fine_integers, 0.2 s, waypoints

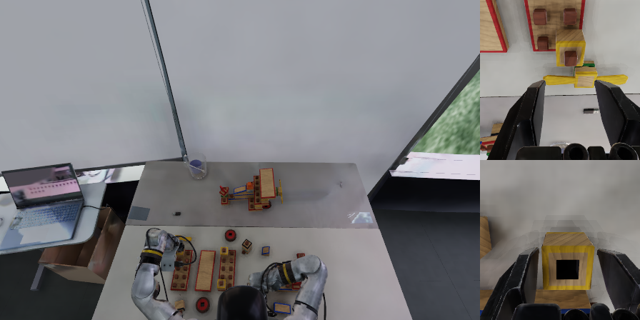R 142 -50 28, -12 2 -99, 7 100 1, 45. L 329 254 107, 26 -1 -96, 7 100 1, 38. Camera -67 -1 1086, 65 -1 -76, -3 -100 -2
14240,-5003,2771,-1033,-30168,-199,4488,32853,25414,10697,1008,28743,-18,3801

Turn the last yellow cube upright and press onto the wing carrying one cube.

14039,-5113,1912,-1063,-30092,-172,4566,32858,25434,10695,1005,28743,2,3754
